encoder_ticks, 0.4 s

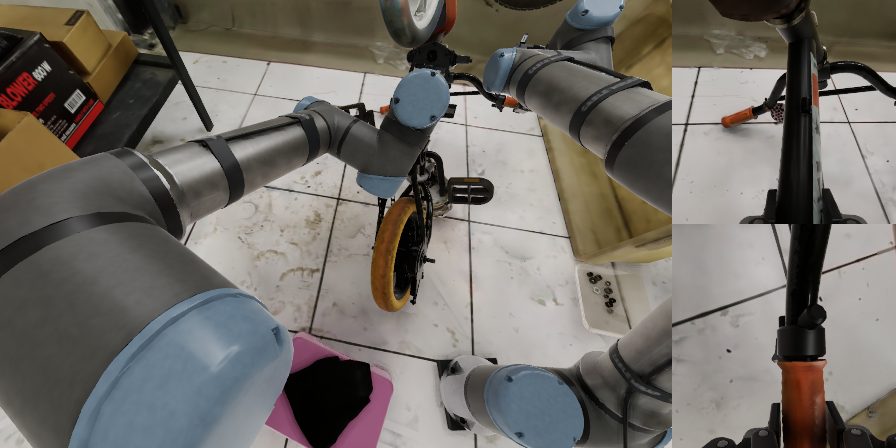R joints -94 -118 -85 -48 79 -67, 723 -571 185, 30 -22 -93, 81 -46 37, 33. L joints -127 -119 -87 -16 99 -17, 603 -237 275, 68 -32 -66, -32 -94 12, 33. Camera 76 -9 741, 44 -3 -90, -3 -100 2
975,706,1078,1501,2942,1291,33,608,696,1055,1864,3170,1851,33

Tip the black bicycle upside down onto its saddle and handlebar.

935,672,1079,1526,3016,1278,0,572,661,1130,1788,3228,1860,0
